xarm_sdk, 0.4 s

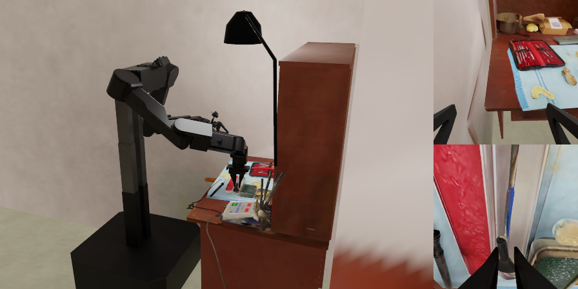R 532 -127 19, 1 -15 -99, 99 15 -1, 17. L 333 241 124, 93 3 -35, 2 -100 -2, 99. Camera 1010 -1656 804, -33 88 -34, 93 35 0
right.set_servo_cartesian([531.9, -126.8, 19.4, -179.4, 8.5, 98.7])
right.set_gripper_position(147)
left.set_servo_cartesian([332.8, 241.0, 124.3, -177.2, -69.3, -1.2])
left.set_gripper_position(845)

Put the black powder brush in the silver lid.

right.set_servo_cartesian([535.4, -125.8, 22.5, -180.3, 9.0, 98.5])
right.set_gripper_position(145)
left.set_servo_cartesian([332.9, 241.0, 124.4, -177.0, -69.3, -1.4])
left.set_gripper_position(844)
